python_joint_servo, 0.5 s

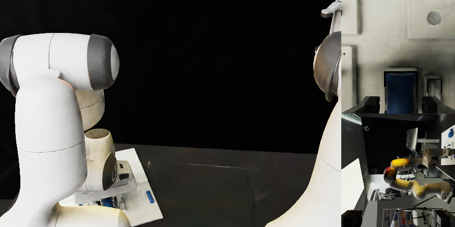R joints 7 6 -44 -95 67 32 17, 401 -310 615, -40 91 -11, 4 -10 -99, 78. L joints 5 17 -1 -160 0 176 26, 363 269 40, 0 0 -100, 37 -93 0, 46. Camera -387 31 880, 84 3 -54, 4 -100 0
right.servo_j([0.125, 0.098, -0.768, -1.660, 1.174, 0.565, 0.304])
right.gripper.move(0.078)
left.servo_j([0.079, 0.294, -0.017, -2.786, 0.007, 3.074, 0.462])
left.gripper.move(0.046)

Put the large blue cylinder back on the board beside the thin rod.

left.servo_j([0.084, 0.315, -0.021, -2.775, 0.009, 3.092, 0.466])
